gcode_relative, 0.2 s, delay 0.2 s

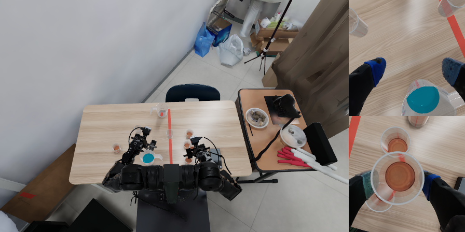R 252 -146 118, 54 16 -83, 30 -95 1, 49. L 308 137 137, 52 -24 -82, -41 -91 0, 70. Camera -171 5 1276, 50 -3 -87, -3 -100 2

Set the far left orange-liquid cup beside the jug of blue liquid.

T1 G91 G1 X7.9 Y29.1 Z-4.2 A0.2 B-0.2 C1.5 S46.5
T2 G91 G1 X0.0 Y0.0 Z0.0 A0.0 B0.0 C0.0 S70.1
